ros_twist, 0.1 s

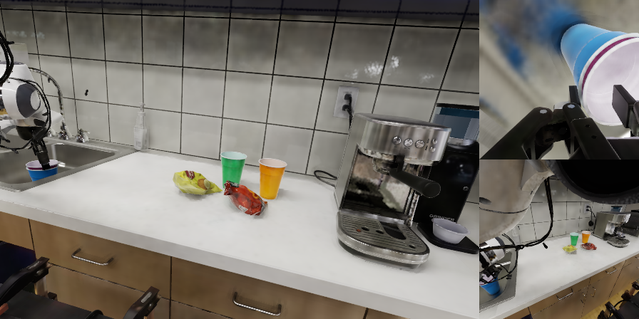R 608 540 13, 28 14 -95, 50 82 27, 34. Camera -29 -272 329, 94 17 -28, 21 -97 10

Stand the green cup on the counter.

twist: {linear: {x: -0.001, y: -0.065, z: 0.180}, angular: {x: 0.00, y: 0.00, z: 0.00}}
gripper: {position: 0.034}
